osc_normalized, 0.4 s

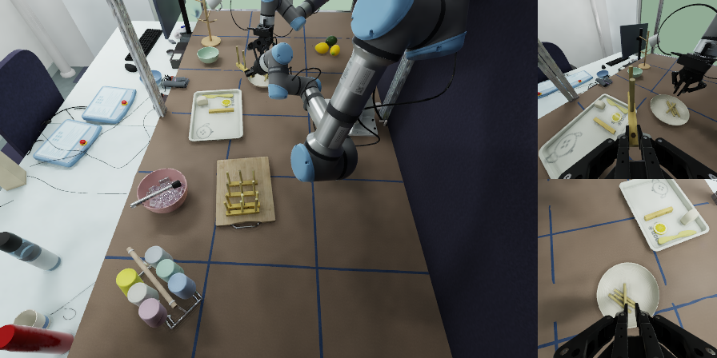R 449 -335 130, 8 21 -97, 97 -25 2, 17. L 494 -24 245, 47 -59 -66, -78 -63 0, 18. Camera 357 1109 1015, 3 -57 -82, -100 -4 -1

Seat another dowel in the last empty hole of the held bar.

[-0.019, -0.075, -0.055, -0.113, 0.043, 0.011, 0.63, 0.000, 0.000, 0.000, 0.000, 0.000, 0.000, 1.00]
